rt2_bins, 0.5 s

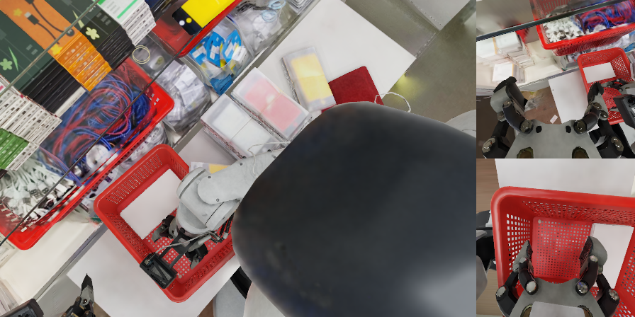R 266 144 46, -2 52 -85, 100 0 -2, 96. L 359 334 224, 79 -25 -56, -29 -96 1, 120. Camera 169 49 1100, 13 -14 -98, -74 -67 0

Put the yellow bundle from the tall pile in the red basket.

0 127 96 190 133 125 79 48 128 128 128 128 128 128 0
